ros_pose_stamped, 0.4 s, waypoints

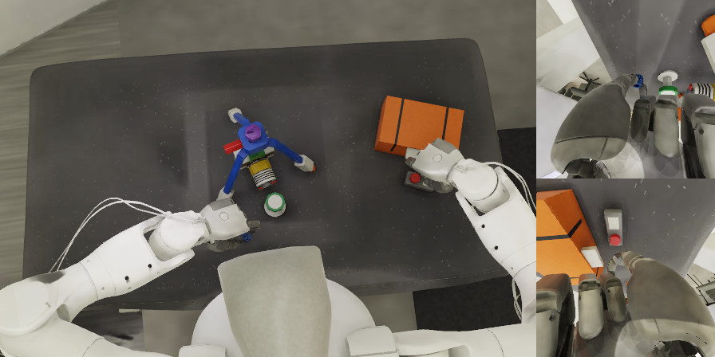R 415 -365 87, 10 -3 -99, -90 -42 -8, 0, tips -41 -94 187, -39 -97 187, -23 -77 97, -4 -81 91, 15 -88 82. L 306 57 85, -8 -23 -97, 64 -76 13, 12, tips -40 87 193, -40 107 193, -21 75 100, -1 76 94, 18 83 84. Camera 75 26 1538, 24 -2 -97, -10 -100 0
right_pose: {position: {x: 0.4145, y: -0.3655, z: 0.0866}, orientation: {x: -0.841, y: 0.538, z: -0.053, w: 0.014}}
right_gripper: {position: 0.0000}
right_thumb: {thumb_x: -0.0412, thumb_y: -0.0936, thumb_z: 0.1874}
right_index: {index_x: -0.0392, index_y: -0.0966, index_z: 0.1866}
right_middle: {middle_x: -0.0231, middle_y: -0.0775, middle_z: 0.0969}
right_ring: {ring_x: -0.0036, ring_y: -0.0806, ring_z: 0.0908}
right_little: {little_x: 0.0154, little_y: -0.0876, little_z: 0.0819}
left_pose: {position: {x: 0.3062, y: 0.0570, z: 0.0852}, orientation: {x: 0.934, y: 0.335, z: -0.075, w: 0.096}}
left_gripper: {position: 0.0122}
left_thumb: {thumb_x: -0.0403, thumb_y: 0.0868, thumb_z: 0.1932}
left_index: {index_x: -0.0399, index_y: 0.1075, index_z: 0.1931}
left_middle: {middle_x: -0.0205, middle_y: 0.0753, middle_z: 0.1005}
left_ring: {ring_x: -0.0010, ring_y: 0.0760, ring_z: 0.0944}
left_little: {little_x: 0.0182, little_y: 0.0828, little_z: 0.0844}

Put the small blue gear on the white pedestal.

right_pose: {position: {x: 0.4146, y: -0.3656, z: 0.0865}, orientation: {x: -0.841, y: 0.538, z: -0.053, w: 0.014}}
right_thumb: {thumb_x: -0.0412, thumb_y: -0.0935, thumb_z: 0.1875}
right_index: {index_x: -0.0391, index_y: -0.0964, index_z: 0.1865}
left_pose: {position: {x: 0.3423, y: -0.0077, z: 0.1013}, orientation: {x: 0.904, y: 0.411, z: -0.087, w: 0.077}}
left_gripper: {position: 0.0061}
left_thumb: {thumb_x: -0.0404, thumb_y: 0.0865, thumb_z: 0.1934}
left_index: {index_x: -0.0399, index_y: 0.1076, index_z: 0.1931}
left_middle: {middle_x: -0.0206, middle_y: 0.0753, middle_z: 0.1004}
left_ring: {ring_x: -0.0010, ring_y: 0.0761, ring_z: 0.0943}
